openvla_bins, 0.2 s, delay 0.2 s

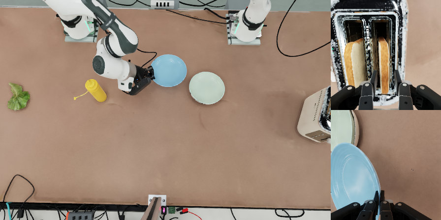R -69 -173 1055, 54 1 84, -73 51 46, 6. L 791 -45 893, -2 31 95, -89 -44 13, 32. Camera 1051, 0 -32 -95

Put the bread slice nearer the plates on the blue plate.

148 130 121 128 129 133 0 128 128 127 128 127 128 62
